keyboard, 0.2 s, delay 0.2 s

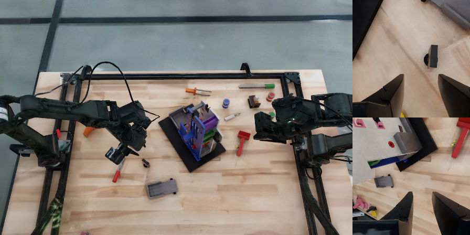R 246 822 321, -58 82 2, 82 58 -3, 19. L -141 964 334, 41 88 -22, -57 6 -82, 34. Camera 1041, -1 90 43, 100 1 0

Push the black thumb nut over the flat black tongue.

L> a4 s1 k1 e1
